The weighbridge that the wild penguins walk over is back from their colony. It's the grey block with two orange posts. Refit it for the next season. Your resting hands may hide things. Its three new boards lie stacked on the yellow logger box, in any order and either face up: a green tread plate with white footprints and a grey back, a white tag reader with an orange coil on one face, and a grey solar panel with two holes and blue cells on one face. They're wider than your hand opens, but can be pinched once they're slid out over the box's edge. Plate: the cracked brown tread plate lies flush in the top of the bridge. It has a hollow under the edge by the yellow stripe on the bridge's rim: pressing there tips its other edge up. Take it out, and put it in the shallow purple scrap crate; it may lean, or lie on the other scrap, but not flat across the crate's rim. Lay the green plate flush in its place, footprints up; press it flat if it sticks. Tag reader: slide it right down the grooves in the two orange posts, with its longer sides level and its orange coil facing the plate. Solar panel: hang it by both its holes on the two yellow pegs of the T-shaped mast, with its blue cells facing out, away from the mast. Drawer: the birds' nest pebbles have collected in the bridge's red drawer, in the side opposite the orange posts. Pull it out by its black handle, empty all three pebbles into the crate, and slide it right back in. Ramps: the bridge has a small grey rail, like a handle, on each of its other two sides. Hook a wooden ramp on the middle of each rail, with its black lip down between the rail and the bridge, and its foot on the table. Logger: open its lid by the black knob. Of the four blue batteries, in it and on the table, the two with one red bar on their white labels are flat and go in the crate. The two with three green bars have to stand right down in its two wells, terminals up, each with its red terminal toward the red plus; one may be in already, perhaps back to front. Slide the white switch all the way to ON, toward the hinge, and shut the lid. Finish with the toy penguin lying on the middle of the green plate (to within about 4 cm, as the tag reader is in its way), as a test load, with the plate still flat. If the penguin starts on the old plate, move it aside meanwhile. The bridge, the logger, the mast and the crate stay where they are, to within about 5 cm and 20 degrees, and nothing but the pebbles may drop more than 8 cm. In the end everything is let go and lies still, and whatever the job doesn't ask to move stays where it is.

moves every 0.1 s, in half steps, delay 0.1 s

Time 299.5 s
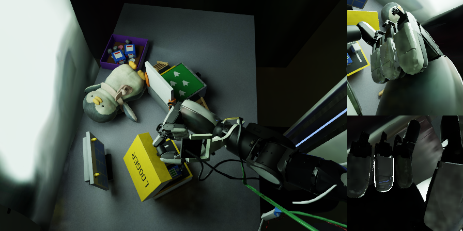C563 R518613464477595519585529455035 L494625289444577471454500589019

L550550525505500492490
L546550523505498492490
L541558521505498490490
L537564520505498490490
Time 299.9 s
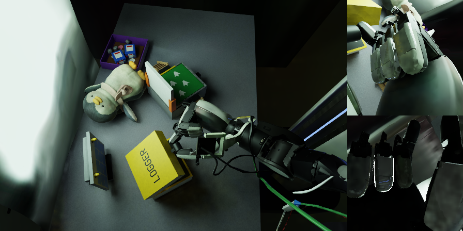C563 R518613464477595519585529455035 L503634293448581473454500589019

L529554516503500492490
L521548511504500494490
L515542509
L510532505502500496490
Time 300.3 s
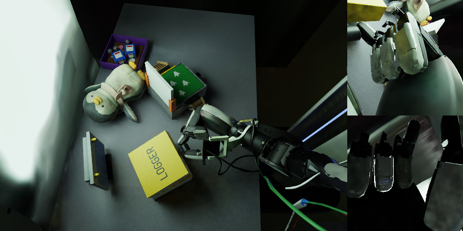C563 R518613464477595519585529455035 L508644296451584475454500589019

L508528505
L506526504502500498490
L506526504
L504516502
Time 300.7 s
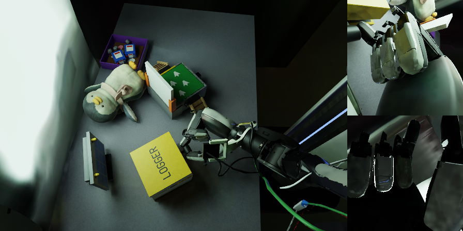C563 R518613464477595519585529455035 L509649297453585476454500589019

L504512502500500498490
L504514502502500496490
L504516502
L502518502
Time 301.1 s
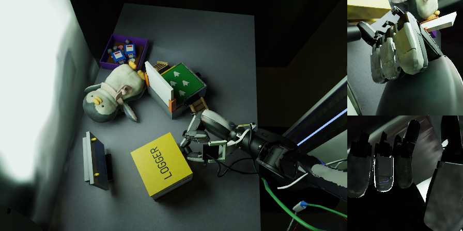C563 R518613464477595519585529455035 L509652297454585476454500589019

L504518502
L502512502
L502506502
L502504502
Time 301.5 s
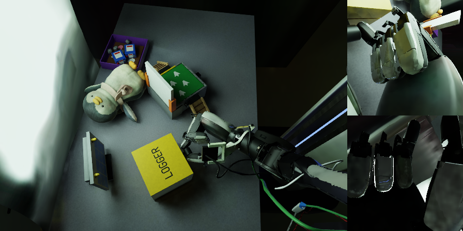C563 R518613464477595519585529455035 L510654297454586477454500589019

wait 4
L500500500500500498525
L500500500500500498525
L500500500500500500518
L500498500500500500512
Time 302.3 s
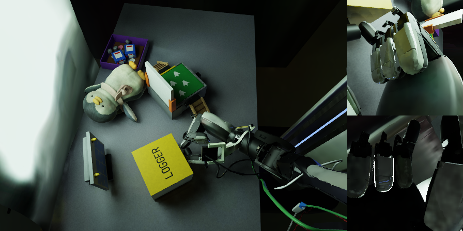C563 R518613464477595519585529455035 L510655297455586476455501589029

L500498500500500500508
L500498500500500500506
L500498498500498500505
L498498498500498500505
